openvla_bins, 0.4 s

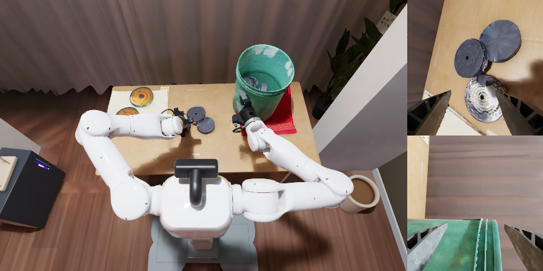R 163 -180 1150, -30 -79 53, -3 -55 -84, 78. L -103 -79 1305, 19 -17 97, 25 96 12, 58. Camera 1238, -2 -47 -88

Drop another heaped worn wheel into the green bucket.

136 161 159 130 122 116 251 141 130 142 151 119 151 184
